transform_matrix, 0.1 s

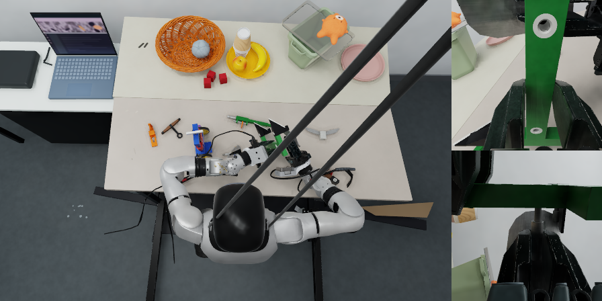R 288 -165 178, 75 54 40, -34 -20 92, 9. L 284 -126 129, 49 -86 -15, -83 -41 -37, 20. Camera -37 39 1046, 31 0 -95, 1 -100 1
right matrix: -0.571 -0.344 0.745 0.288 0.820 -0.199 0.537 -0.165 -0.036 0.918 0.396 0.178; gripper: 0.009
left matrix: -0.258 -0.834 0.488 0.284 -0.307 -0.408 -0.860 -0.126 0.916 -0.371 -0.151 0.129; gripper: 0.020

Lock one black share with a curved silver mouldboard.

right matrix: -0.592 -0.328 0.736 0.286 0.806 -0.206 0.555 -0.162 -0.030 0.922 0.387 0.177; gripper: 0.000
left matrix: -0.259 -0.835 0.485 0.283 -0.308 -0.405 -0.861 -0.127 0.915 -0.373 -0.152 0.128; gripper: 0.000
